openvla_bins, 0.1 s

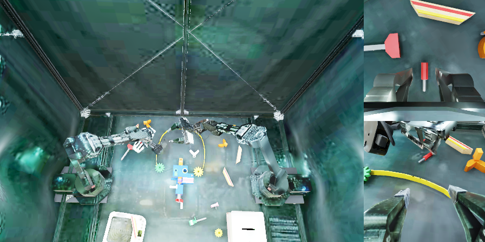R -60 86 1258, -93 31 20, -20 -88 43, 50. L -225 121 1273, -23 29 93, 56 -74 37, 35. Camera 1231, 2 -44 -90

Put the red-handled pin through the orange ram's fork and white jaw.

128 128 128 128 128 128 250 128 129 130 128 128 128 168
